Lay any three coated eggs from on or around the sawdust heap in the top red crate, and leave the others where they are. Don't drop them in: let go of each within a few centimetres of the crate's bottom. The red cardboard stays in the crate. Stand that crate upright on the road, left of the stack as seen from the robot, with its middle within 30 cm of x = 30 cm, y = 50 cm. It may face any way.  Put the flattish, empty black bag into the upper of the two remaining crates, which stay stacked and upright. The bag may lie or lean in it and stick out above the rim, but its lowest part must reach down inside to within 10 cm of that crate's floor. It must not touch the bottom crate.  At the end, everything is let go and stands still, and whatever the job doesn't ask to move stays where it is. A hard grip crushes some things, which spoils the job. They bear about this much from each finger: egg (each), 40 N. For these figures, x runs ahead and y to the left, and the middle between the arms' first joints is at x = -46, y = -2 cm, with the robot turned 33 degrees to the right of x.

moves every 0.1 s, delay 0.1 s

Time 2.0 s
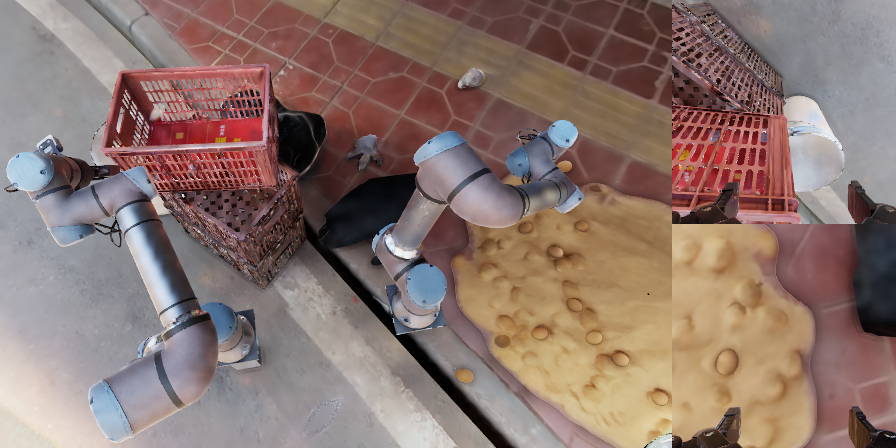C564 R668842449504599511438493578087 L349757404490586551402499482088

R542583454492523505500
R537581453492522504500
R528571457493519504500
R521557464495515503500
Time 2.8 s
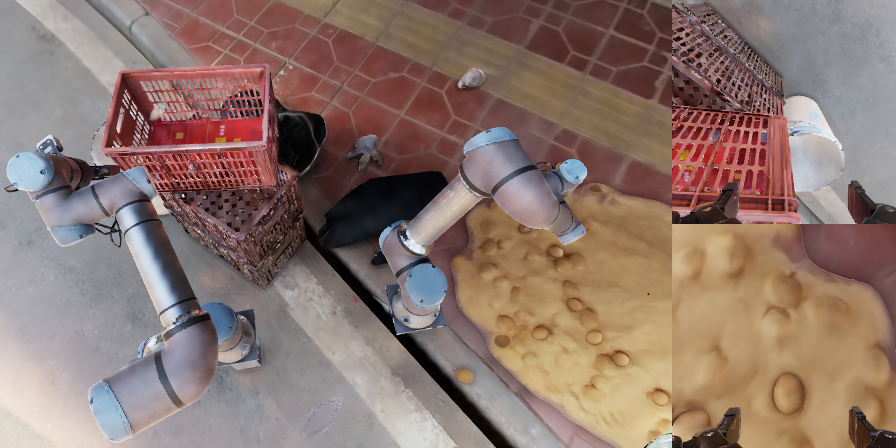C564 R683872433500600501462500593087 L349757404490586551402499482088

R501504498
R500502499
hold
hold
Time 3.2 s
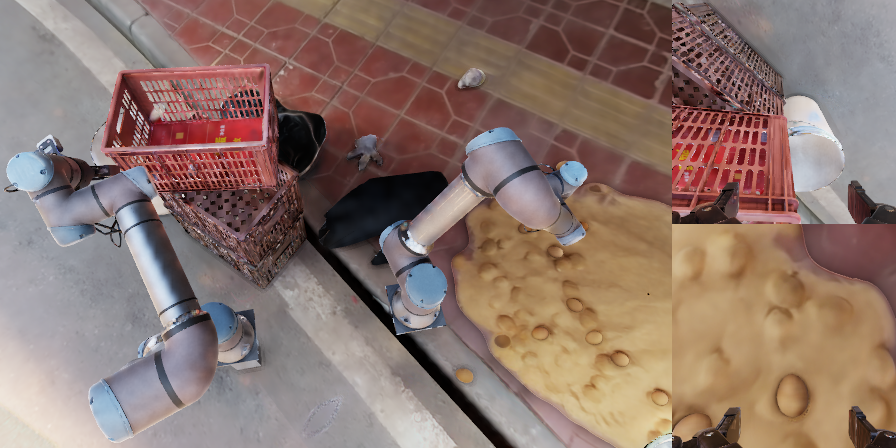C564 R683873432500600500463500593087 L349757404490586551402499482088

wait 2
R504516502
R509554505500497500500
R511591508500495500500
R510601508500494500500
R506582506500495500500
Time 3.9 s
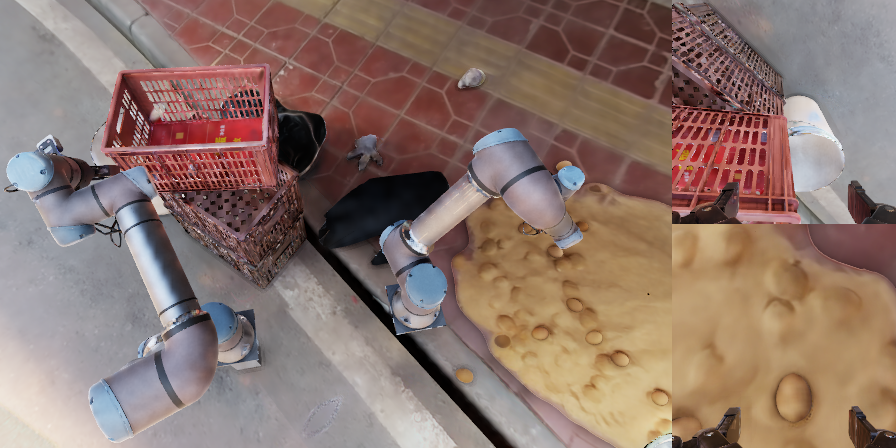C564 R686887433499600500461499592087 L349757404490586551402499482088

R502555504500497500500
R500530502
R500515501
R500507501
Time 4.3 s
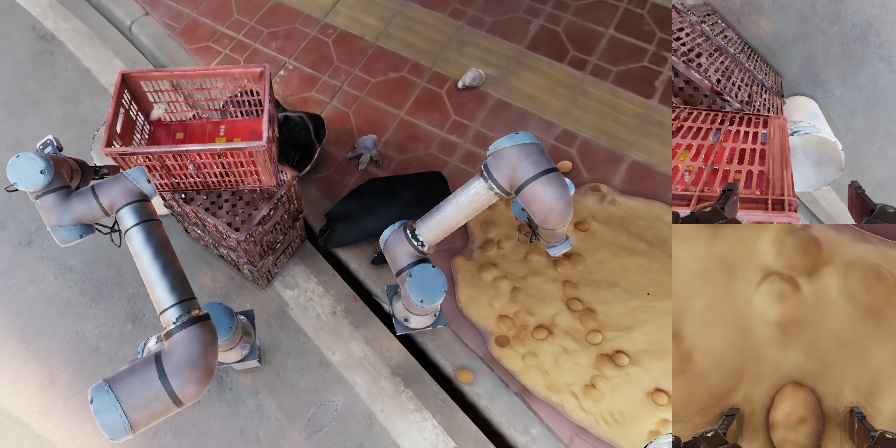C564 R686900434499600500459499591087 L349757404490586551402499482088

R500503500
hold
hold
hold
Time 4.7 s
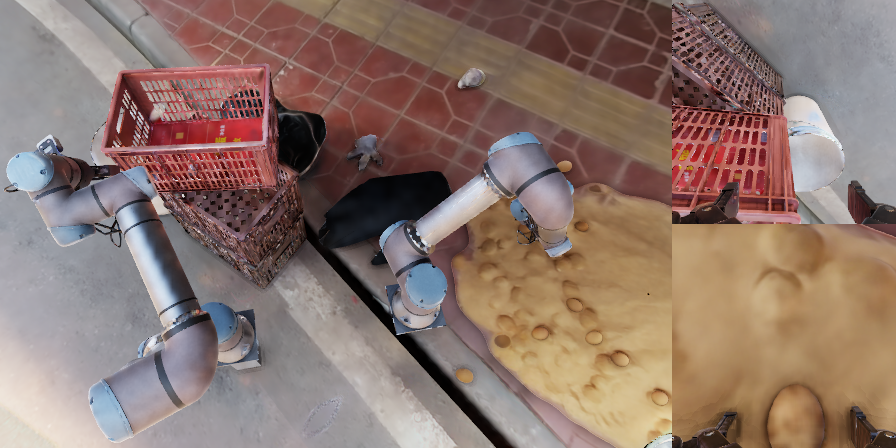C564 R687901434500600500458499591087 L349757404490586551402499482088

R499499500500500500460
R499498500500500500460
R499498500500500500460
hold
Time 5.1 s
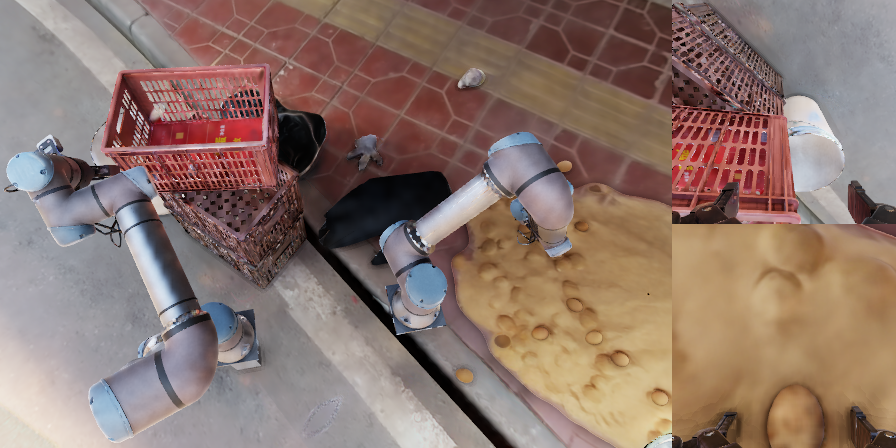C564 R686901434499600500458499591076 L349757404490586551402499482088

R500498500500500499460
R500499500500500500460
R499495500500500500460
R500488500500500500460
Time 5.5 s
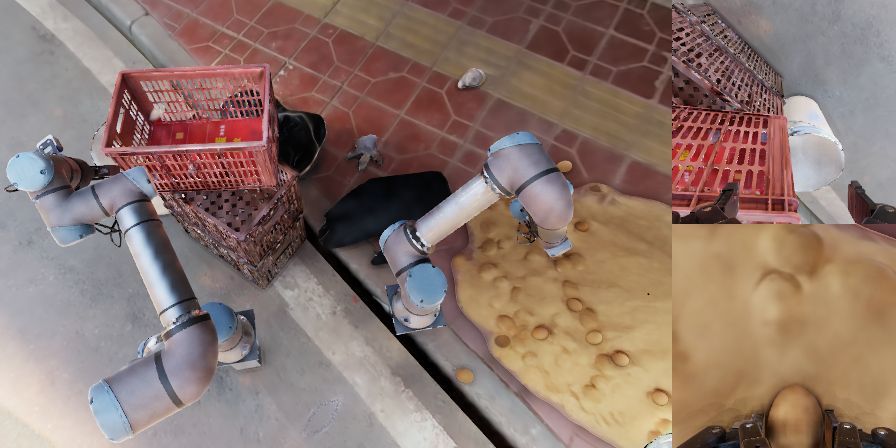C564 R686900434500600500458499591045 L349757404490586551402499482088

R501483500500500500460
R501479500500500500460
R501477500500500500460
R501476500
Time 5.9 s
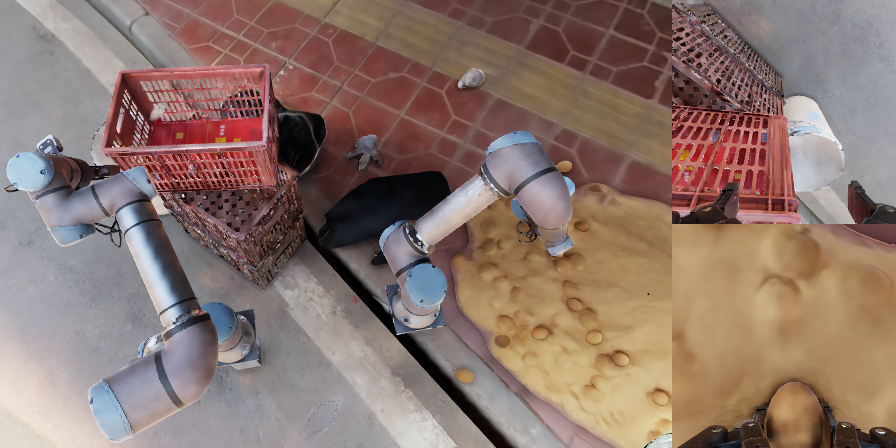C564 R686896434500600500458499591045 L349757404490586551402499482088

R501478500
R501484500
R500489500
R500494500
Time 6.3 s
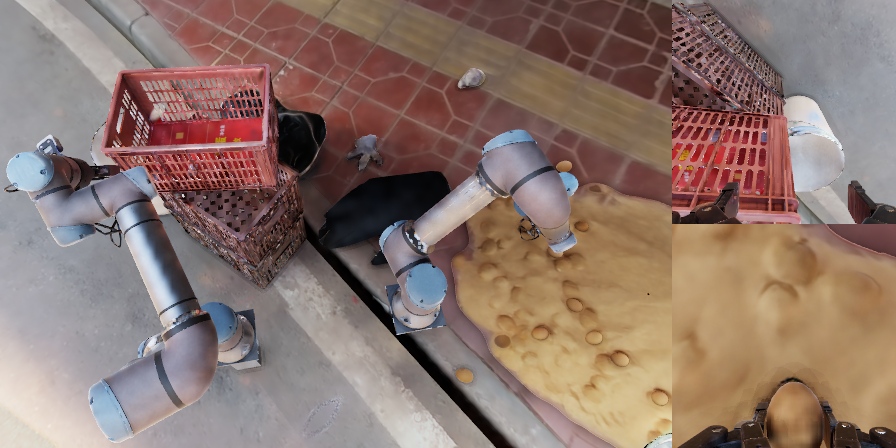C564 R686892434500600500458499591045 L349757404490586551402499482088

R500497500
hold
hold
hold
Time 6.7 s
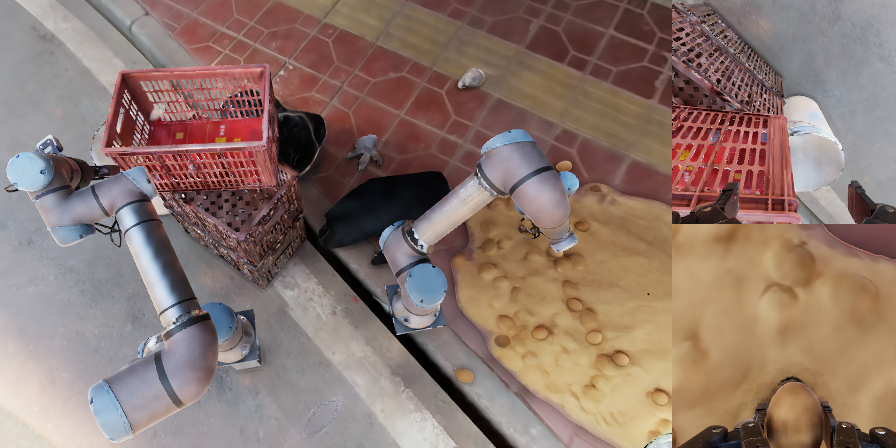C564 R686891434500600500458499591045 L349757404490586551402499482088

hold
R500498504
R498493516500497499490
R494484534501492498490
R488472558502487496490
R478460582503481495490
R465446606504476494490
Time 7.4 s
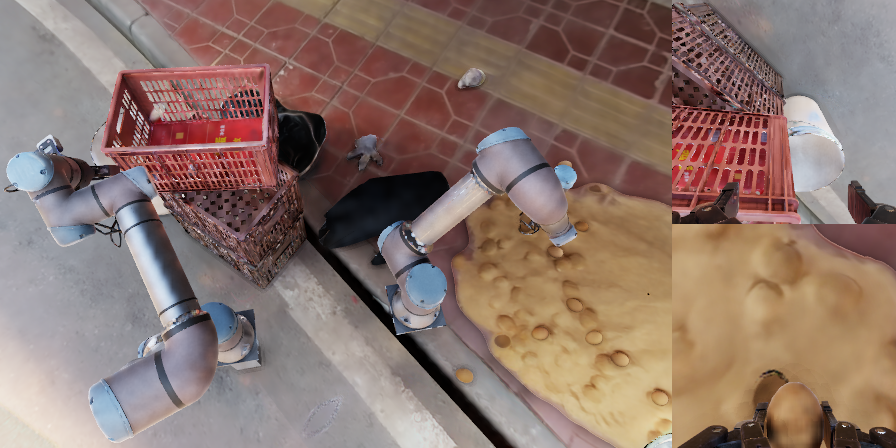C564 R684886443501600501452499588045 L349757404490586551402499482088

R469455588503480495490
R454444604504476494490
R436433618505472493490
R444444597504477494490
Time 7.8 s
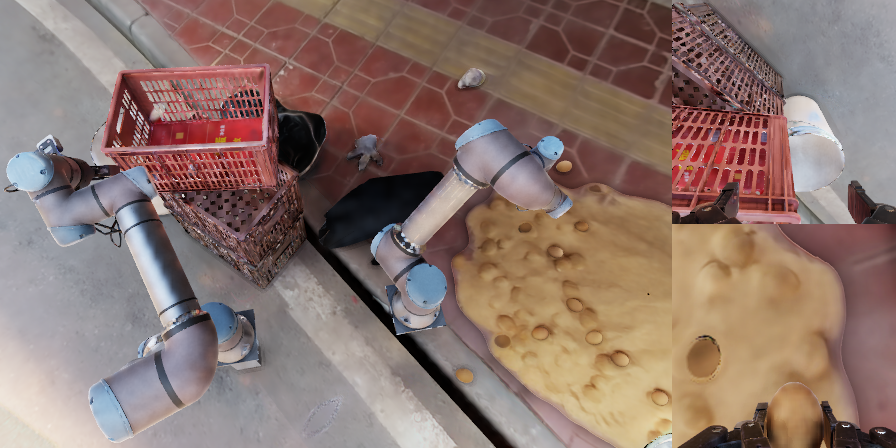C564 R674874467505600505436499577045 L349757404490586551402499482088

R421429613505472494490
R437446583504479495490
R409429600506473495490
R427445576505479496490
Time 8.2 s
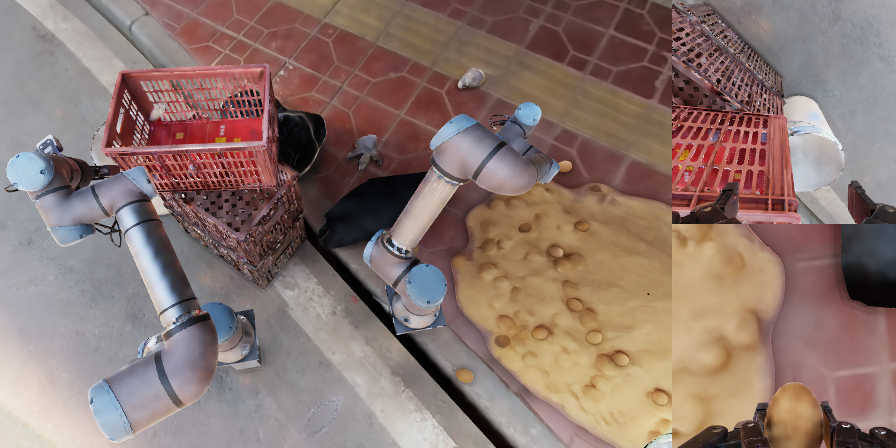C564 R656859491508599511421500562045 L349757404490586551402499482088

R393426592506473495490
R415442570505479496490
R377421583507472495490
R402438562505478496490
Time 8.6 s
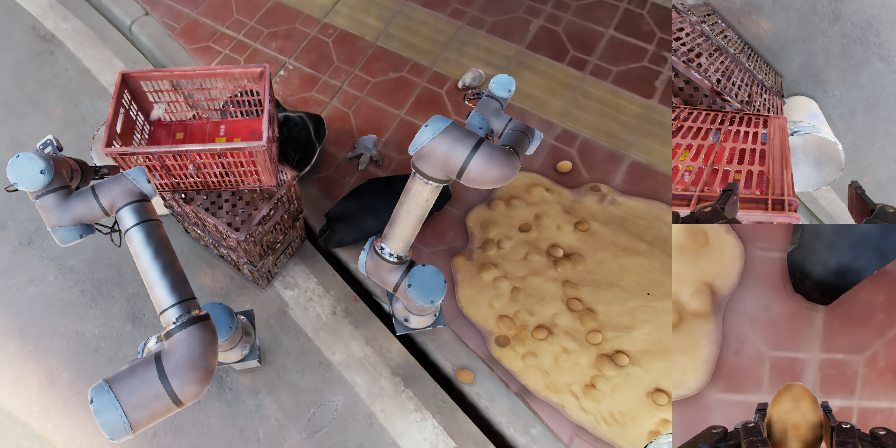C564 R633843510509598517410500544045 L349757404490586551402499482088

R362416569507471496490
R391435550506478497490
R417451535504483498490
R382432537506477497490
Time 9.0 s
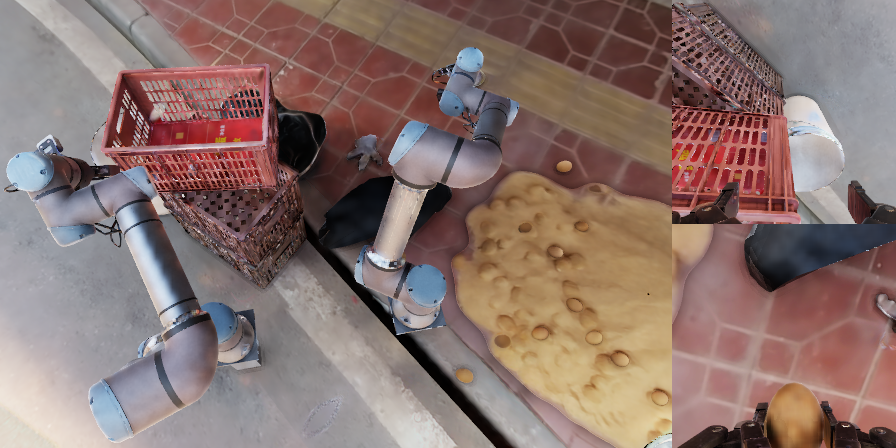C564 R604826524508597524403501525045 L349757404490586551402499482088

R407447527505482498490
R356419529508473497490
R384435520506479498490
R411450513505484498490
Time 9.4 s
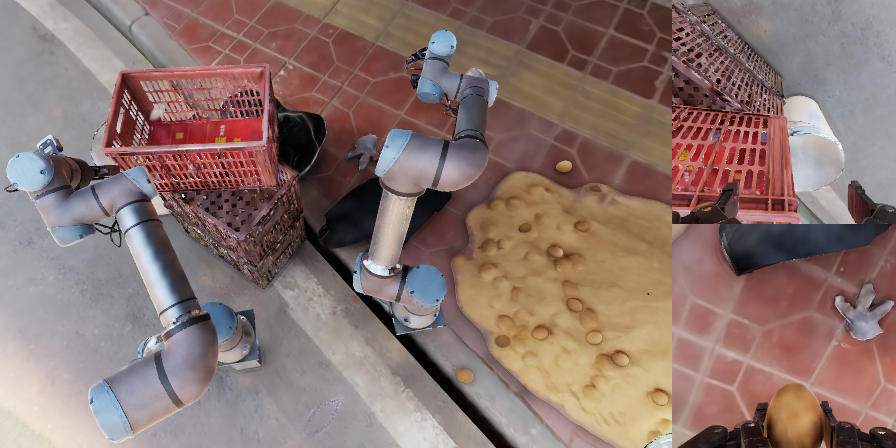C564 R577811530504595530400502508045 L349757404490586551402499482088

R377432506506478498490
R403446502505483499490
R355420491507474498490
R385436490506479499490
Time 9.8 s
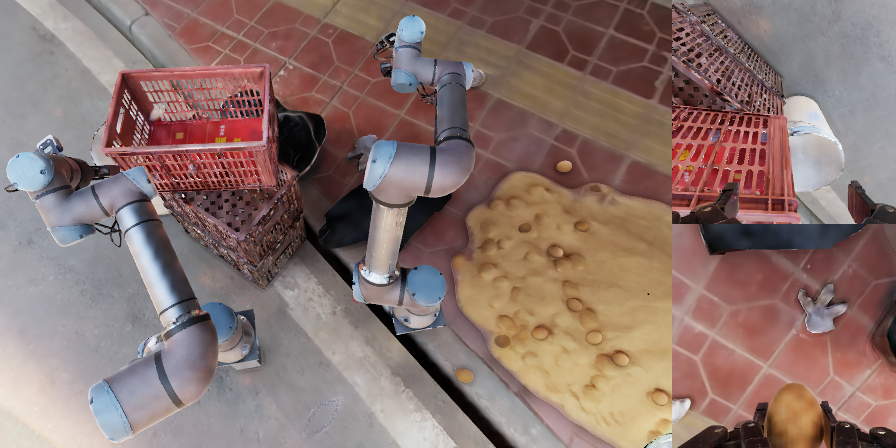C564 R551797530500594534400503492045 L349757404490586551402499482088

R412451490505484499490
R384434476506479499490
R410449479505484500490
R371425460507476500490
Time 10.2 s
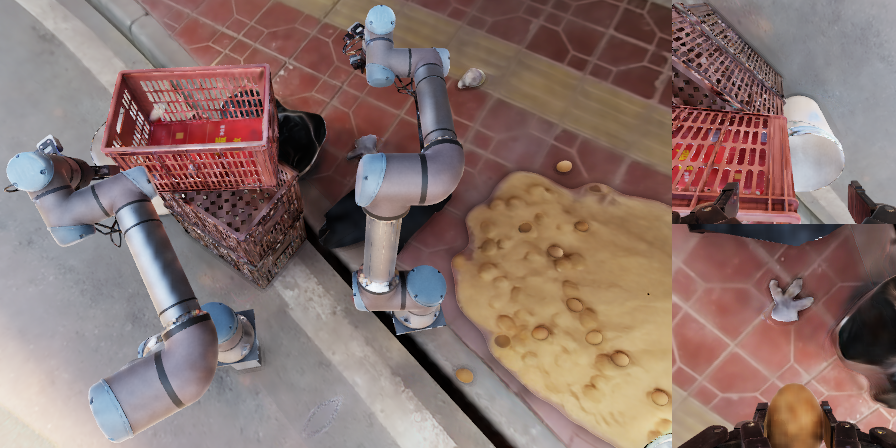C564 R525782526495592539403505476045 L349757404490586551402499482088

R398441465506481500490
R372424445507476500490
R403441455506481500490
R386429436507477501490
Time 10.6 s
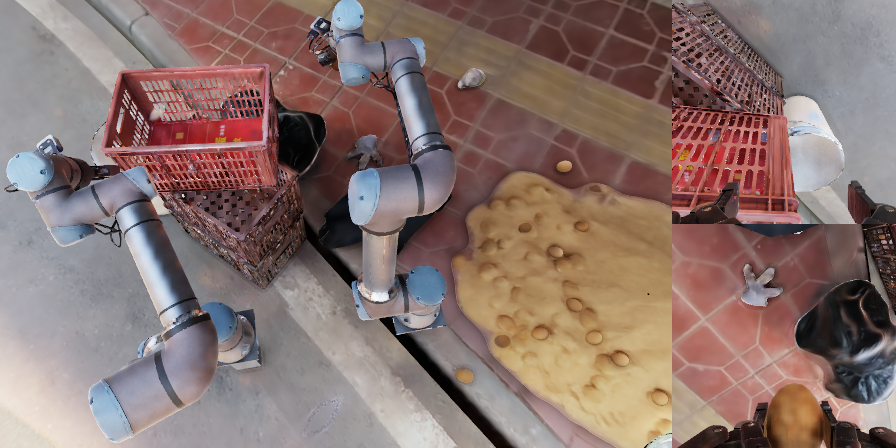C564 R497766514487590542409506459045 L349757404490586551402499482088

R415446449505483501490
R402435432506479501490
R427451447505484501490
R419443432506482501490
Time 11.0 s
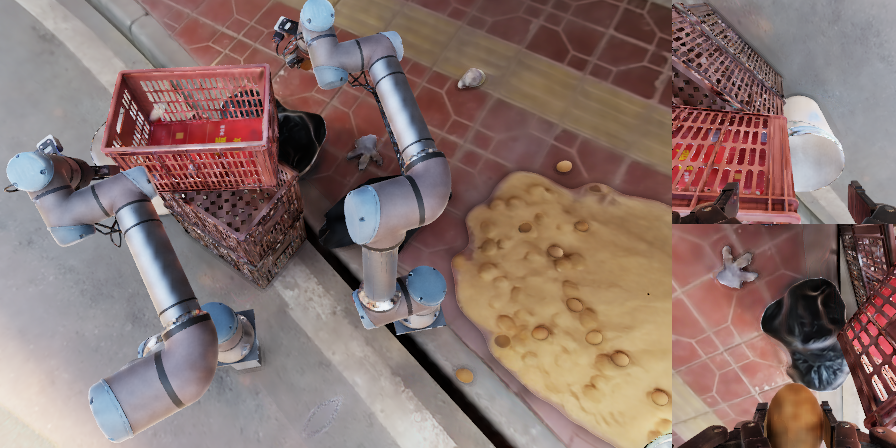C564 R475752500480588543417508445045 L349757404490586551402499482088

R419440424506481501490
R436452438505484501490
R440453436505485501490
R451460443504487501490
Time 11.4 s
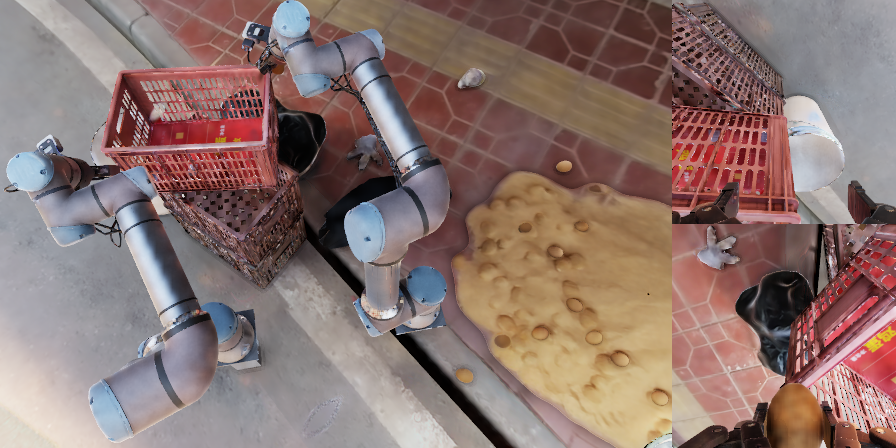C564 R459739483473586544425510434045 L349757404490586551402499482088

R461468453503489501490
R474477467502492501490
R484486480501495500490
R492492490
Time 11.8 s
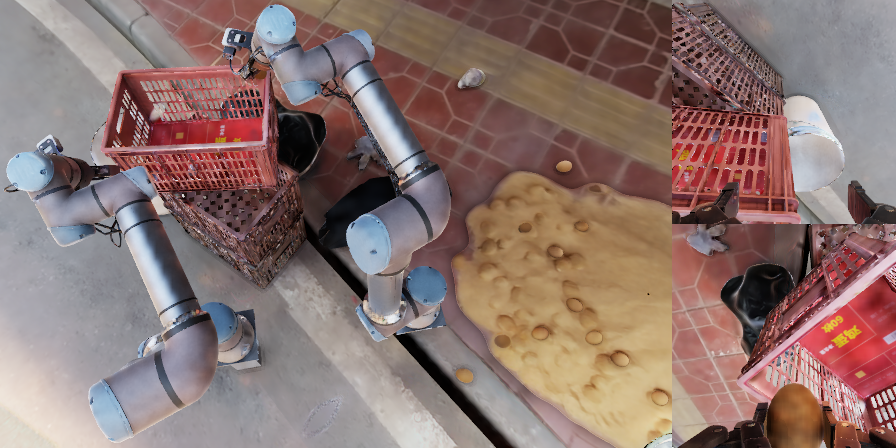C564 R450732472468584543431511428045 L349757404490586551402499482088

R496496495
R498498498
hold
hold
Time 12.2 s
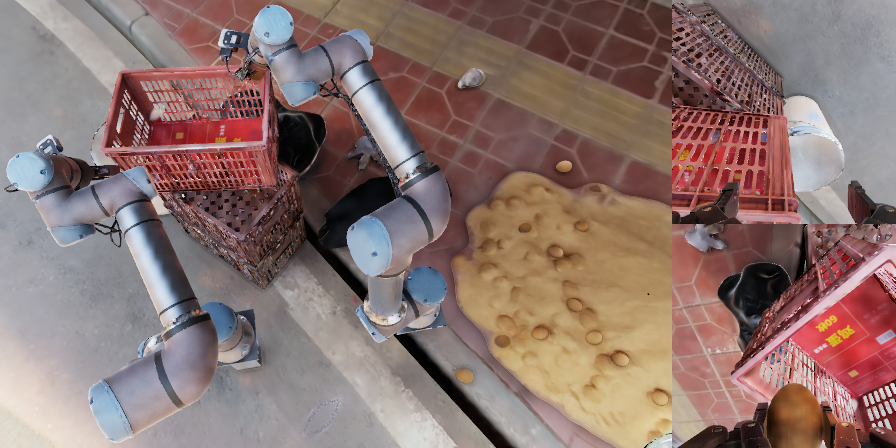C564 R449731471468584543432511428045 L349757404490586551402499482088

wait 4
R494510502498501500490
R479533503492502498490
R457568503483503495490
R434608499474505491490
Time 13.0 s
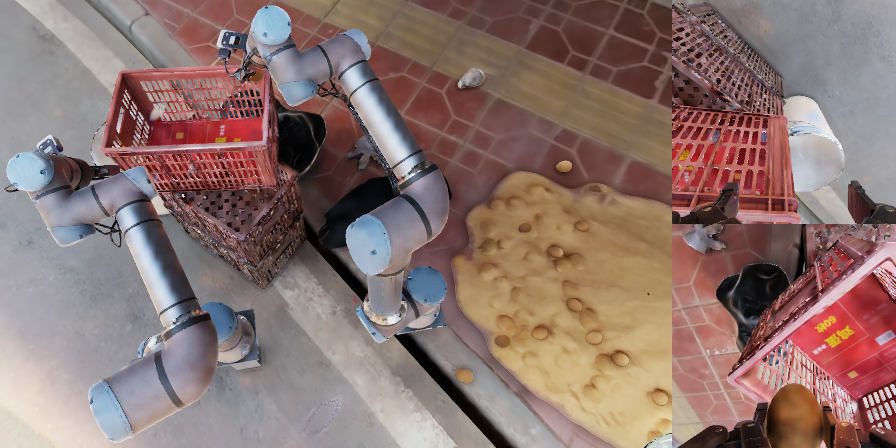C564 R446736471469586540431509428045 L349757404490586551402499482088

R443595498477504492490
R431622489472506488490
R449593489479505491490
R439618479475506486490
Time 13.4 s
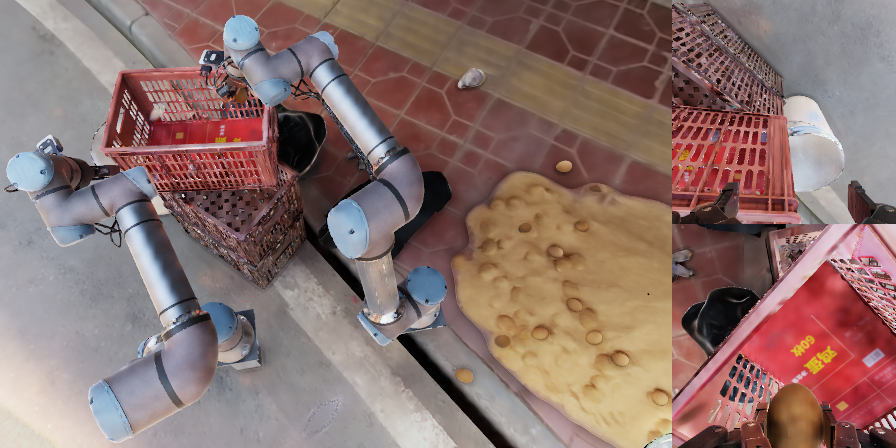C564 R431762470478595522429500430045 L349757404490586551402499482088

R454591481481505489490
R447614470477506485490
R447625461476507482490
R458602466481506485490
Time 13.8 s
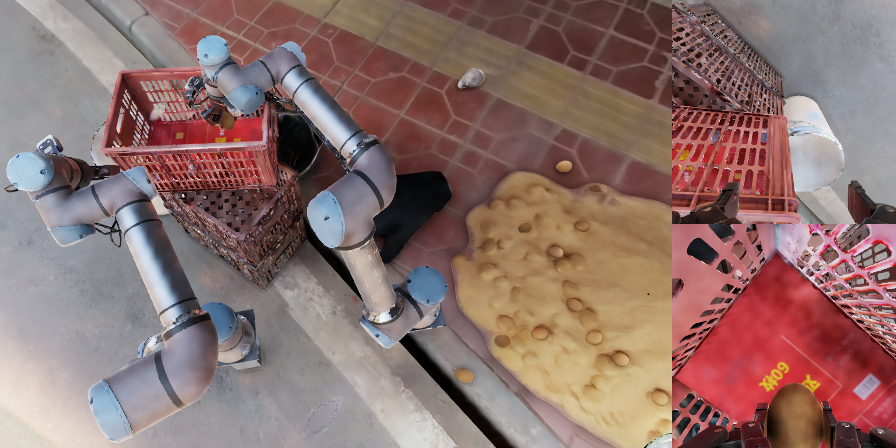C564 R419787464491599505426496433045 L349757404490586551402499482088

R463600463482505484490
R473578469487504487490
R482555477491503491490
R489535485494502494490
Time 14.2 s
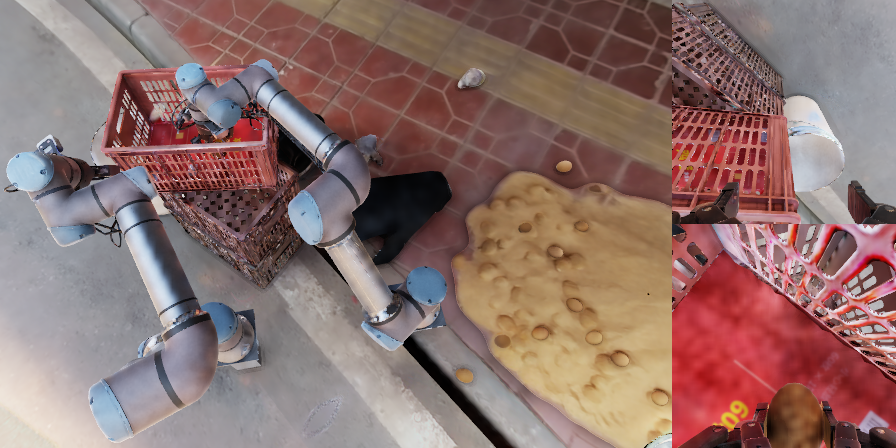C564 R410810455503600492422497437045 L349757404490586551402499482088

R494519492497501497490
R497509496
R498504498
R499502499
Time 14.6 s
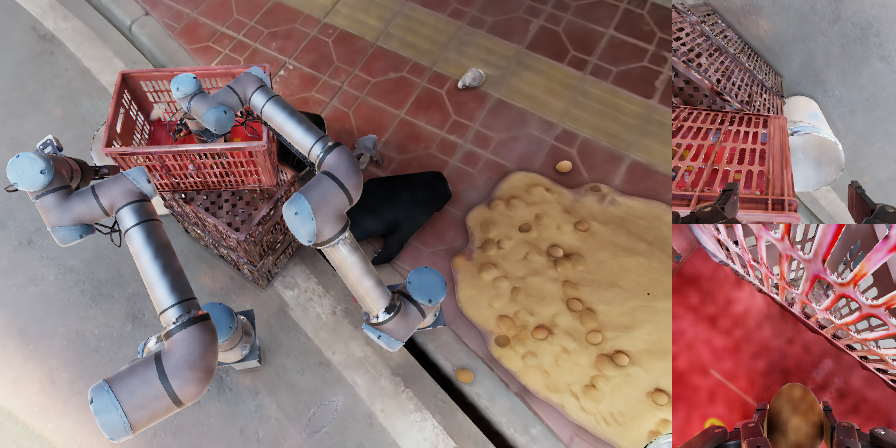C564 R409814453506599489422498438045 L349757404490586551402499482088

hold
hold
R500499500500500500527
R500498500500500500527
